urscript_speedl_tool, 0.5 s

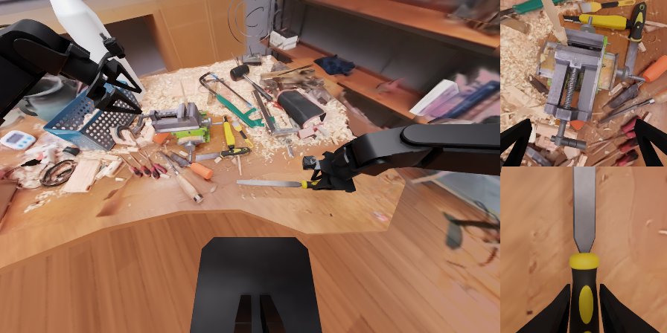R 195 410 182, -31 95 1, 5 0 100, 28. L -328 274 386, 49 85 19, 35 1 -94, 99. Base. Camera 465, 0 86 51, 100 0 0

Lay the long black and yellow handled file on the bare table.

speedl(in_tool([-0.024, 0.000, 0.023, 0.01, -0.03, -0.07]), a=5) # right
rq_move(255) # right
speedl(in_tool([-0.004, -0.028, 0.038, -0.11, 0.00, 0.13]), a=5) # left
rq_move(2) # left
set_base([0.000, 0.000, 0.000])
